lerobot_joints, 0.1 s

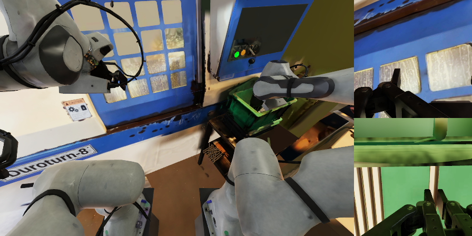R joints 76 -45 -101 -128 -55 120 -15, 452 -452 122, -4 0 -100, -40 92 1, 11. L joints 1 -62 9 -160 5 126 4, 349 262 399, 46 -2 -89, 0 100 -2, 88. Camera -107 -4 700, 69 0 -72, 0 -100 0
{"right_j1.pos": 76.0, "right_j2.pos": -44.8, "right_j3.pos": -100.8, "right_j4.pos": -128.1, "right_j5.pos": -54.7, "right_j6.pos": 120.2, "right_j7.pos": -15.4, "right_grip.pos": 13, "left_j1.pos": 0.9, "left_j2.pos": -62.2, "left_j3.pos": 8.6, "left_j4.pos": -160.2, "left_j5.pos": 4.6, "left_j6.pos": 125.9, "left_j7.pos": 3.7, "left_grip.pos": 100}

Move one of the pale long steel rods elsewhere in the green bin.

{"right_j1.pos": 78.0, "right_j2.pos": -45.7, "right_j3.pos": -102.7, "right_j4.pos": -127.2, "right_j5.pos": -56.1, "right_j6.pos": 121.7, "right_j7.pos": -15.0, "right_grip.pos": 24, "left_j1.pos": 0.9, "left_j2.pos": -62.2, "left_j3.pos": 8.6, "left_j4.pos": -160.2, "left_j5.pos": 4.6, "left_j6.pos": 125.9, "left_j7.pos": 3.7, "left_grip.pos": 100}
